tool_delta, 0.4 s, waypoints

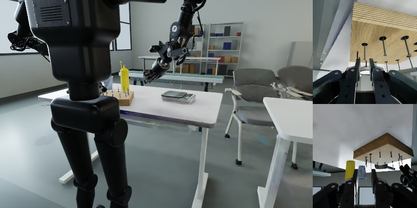R -47 186 979, -50 64 59, -77 0 -64, 25. L -307 246 1027, 70 70 14, -21 1 98, 19. Camera 339, 0 31 95, 100 0 0

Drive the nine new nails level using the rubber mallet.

R501500500500500500501 L497571432500504519501
